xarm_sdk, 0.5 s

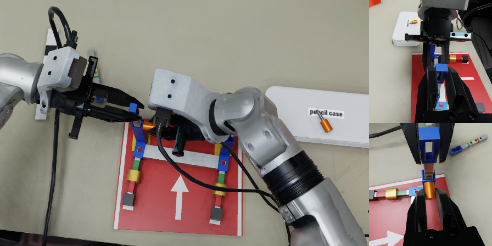R 303 67 85, -6 79 -62, 100 7 -1, 12. L 301 91 139, 5 -97 -25, -100 -5 0, 13. Camera 99 -29 689, 34 8 -94, 23 -97 0
right.set_servo_cartesian([303.4, 67.0, 85.2, -178.6, -52.0, 92.7])
right.set_gripper_position(120)
left.set_servo_cartesian([301.5, 91.2, 139.5, -179.6, -75.7, -87.3])
left.set_gripper_position(133)

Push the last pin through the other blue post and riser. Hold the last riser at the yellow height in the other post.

right.set_servo_cartesian([303.6, 59.6, 99.7, -178.9, -52.2, 92.7])
right.set_gripper_position(259)
left.set_servo_cartesian([301.6, 118.7, 144.0, -174.1, -73.5, -91.6])
left.set_gripper_position(272)
